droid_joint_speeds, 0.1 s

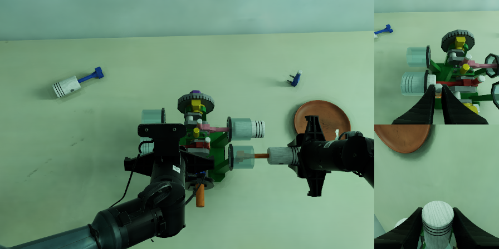R joints 7 84 -43 21 34 79, 296 -226 120, 36 25 -90, -93 2 -36, 40. L joints -62 93 -61 53 52 -92, 288 48 198, 71 0 -70, -1 -100 -1, 10. Camera 18 12 855, 44 0 -90, -2 -100 -1

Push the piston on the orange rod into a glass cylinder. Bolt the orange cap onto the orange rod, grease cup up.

[0.11, 0.01, -0.01, -0.06, -0.03, 0.16, 1.00, 0.00, 0.00, 0.00, 0.00, 0.00, 0.00, 1.00]
